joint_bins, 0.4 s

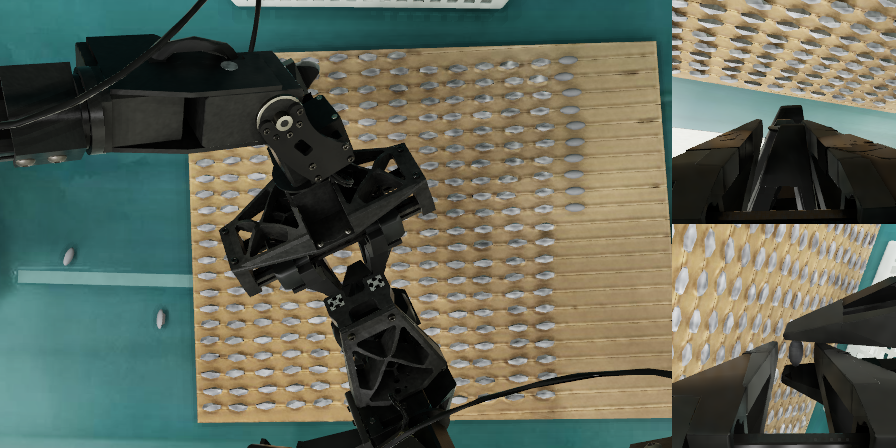R joints 22 25 4 -51 67 17, -28 8 101, 65 31 -69, 62 32 72, 15. L joints 13 17 11 -40 60 -82, -16 13 103, -52 -26 -82, 43 -90 1, 17. Camera -5 10 686, 5 3 -100, 1 -100 -3

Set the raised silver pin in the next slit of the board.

128 129 126 128 130 126 71 128 129 127 131 127 125 60
